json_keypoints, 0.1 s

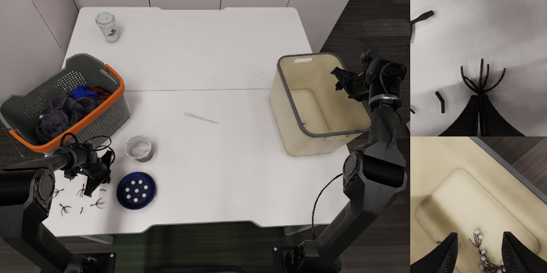R 494 -501 255, 46 -18 -87, -64 -75 -18, 39. L 289 315 13, -2 -1 -100, 95 -31 -2, 2. Camera -2 -2 866, 48 -5 -88, -3 -100 3
{"right": {"points": [438.7, -479.2, 360.0, 512.4, -478.9, 260.8, 474.8, -522.8, 250.2]}, "left": {"points": [291.6, 316.1, 133.3, 299.2, 311.9, 13.1, 278.7, 318.6, 13.5]}}

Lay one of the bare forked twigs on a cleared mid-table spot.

{"right": {"points": [438.7, -479.2, 360.1, 512.8, -478.5, 261.1, 474.4, -523.3, 250.2]}, "left": {"points": [291.8, 311.7, 158.5, 298.4, 307.6, 38.3, 279.5, 314.0, 38.7]}}
